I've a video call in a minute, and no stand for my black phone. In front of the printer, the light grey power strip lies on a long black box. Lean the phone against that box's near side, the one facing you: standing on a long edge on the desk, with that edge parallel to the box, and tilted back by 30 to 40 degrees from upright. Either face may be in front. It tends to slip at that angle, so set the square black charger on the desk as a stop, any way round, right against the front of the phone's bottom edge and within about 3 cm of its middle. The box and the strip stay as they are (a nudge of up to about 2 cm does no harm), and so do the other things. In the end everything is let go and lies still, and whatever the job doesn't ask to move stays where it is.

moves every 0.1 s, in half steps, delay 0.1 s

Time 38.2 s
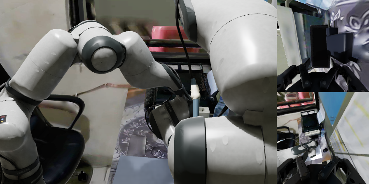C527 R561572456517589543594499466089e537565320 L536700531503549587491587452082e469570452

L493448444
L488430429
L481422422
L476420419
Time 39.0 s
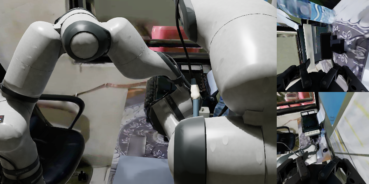C527 R561572456517589543594499466089e537565320 L538684516504549587492587451082e461559445

L476498492
L479504495
L481504495
L483502495
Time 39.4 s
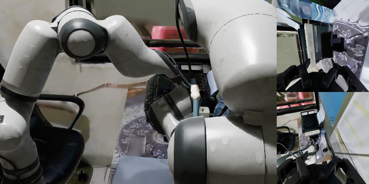C527 R561572456517589543594499466089e537565320 L536683515504549587491587451082e460558444

L487502496
L493498495
L497498496
hold
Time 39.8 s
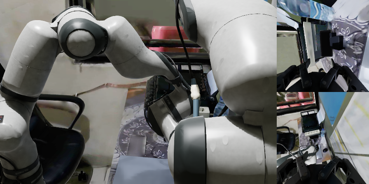C527 R561572456517589543594499466089e537565320 L535683514503548587490587452082e460558444

hold
hold
hold
hold
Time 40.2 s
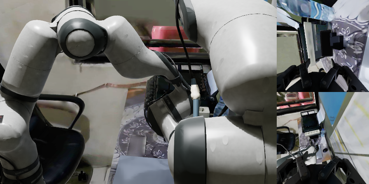C527 R561572456517589543594499466089e537565320 L535683514503548588490587453082e459558443

hold
hold
hold
hold
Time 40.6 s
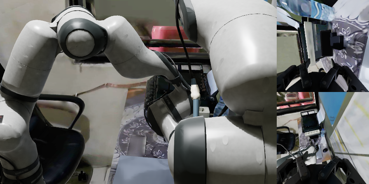C527 R561572456517589543594499466089e537565320 L534683514503548588491588452082e459558443

hold
hold
hold
hold
